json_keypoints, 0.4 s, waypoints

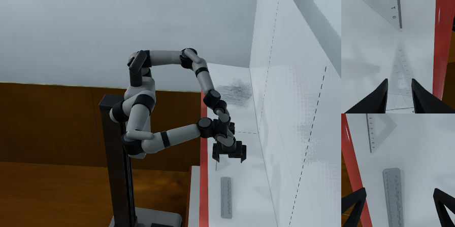R 510 -299 118, 11 25 -96, 99 2 12, 89. L 458 -72 47, -7 8 -99, -100 5 8, 32. Base. Camera 489 -1515 1170, -16 81 -56, 98 19 0
{"right": {"points": [496.5, -328.1, 233.6, 455.7, -299.7, 111.4, 564.3, -297.7, 124.6]}, "left": {"points": [466.1, -81.6, 166.4, 431.7, -70.2, 49.1, 483.6, -73.0, 45.1]}, "base": [0.0, 0.0, 0.000]}

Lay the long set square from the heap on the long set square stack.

{"right": {"points": [496.6, -328.2, 233.5, 455.7, -299.7, 111.4, 564.3, -297.7, 124.5]}, "left": {"points": [462.9, -82.9, 158.4, 433.4, -71.6, 40.5, 477.9, -74.3, 37.6]}}
